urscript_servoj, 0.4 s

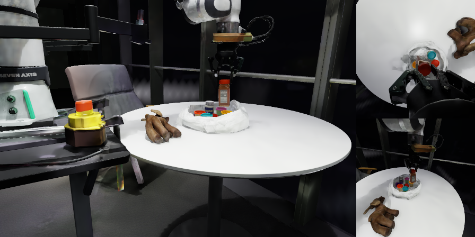R joints -4 36 7 -97 -6 133 -54, 678 24 200, 0 0 -100, -86 51 0, 44. Camera 95 -754 296, 42 87 -26, 90 -43 0
servoj([-0.0779, 0.6202, 0.1283, -1.6879, -0.1024, 2.3246, -0.9498])
rq_move(123)

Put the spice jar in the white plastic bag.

servoj([-0.0743, 0.6921, 0.1225, -1.6805, -0.1141, 2.3851, -0.9613])
rq_move(244)
